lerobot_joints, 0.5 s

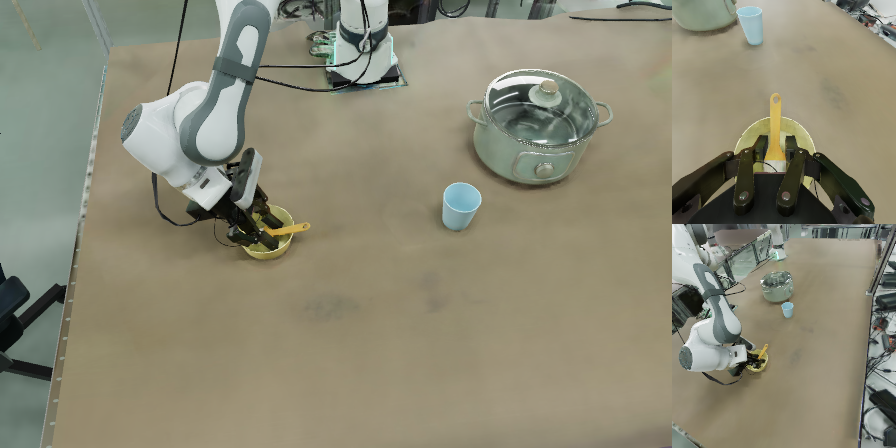R joints -29 37 -13 -105 44 115 -144, 505 -265 29, 14 57 -81, 97 -25 0, 28. Camera 1159 -229 989, -57 8 -82, 14 99 0
{"j1.pos": -28.7, "j2.pos": 37.2, "j3.pos": -13.3, "j4.pos": -104.6, "j5.pos": 44.4, "j6.pos": 114.6, "j7.pos": -143.9, "grip.pos": 43}

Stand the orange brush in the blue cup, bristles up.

{"j1.pos": -28.3, "j2.pos": 36.3, "j3.pos": -13.5, "j4.pos": -105.7, "j5.pos": 44.3, "j6.pos": 115.1, "j7.pos": -143.8, "grip.pos": 43}
